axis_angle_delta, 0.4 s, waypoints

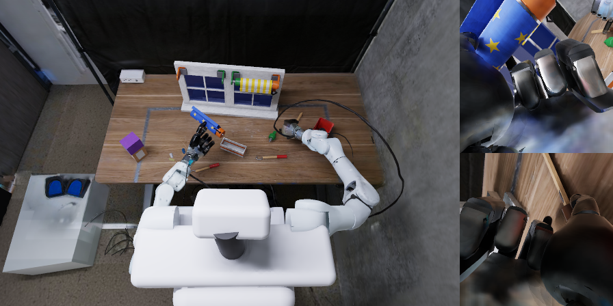R 625 -307 33, 61 -34 -71, -49 -87 0, 39, tips -25 -137 245, -24 -188 246, -5 -142 145, 20 -138 143, 37 -147 131. L 494 120 284, 58 -53 62, 51 -36 -78, 40, tips -45 142 232, -45 193 230, -20 155 132, 0 156 130, 15 166 116. Camera -180 -10 1308, 46 2 -89, 2 -100 -2

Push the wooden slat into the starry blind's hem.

right position: -0.2 -0.1 -1.9; rotation: 0.07 0.95 -0.31 0.3; gripper: 3.7; ring: 0.0 0.0 0.0
left gripper: 1.5; thumb: 0.0 0.0 0.0; index: 0.0 0.0 0.0
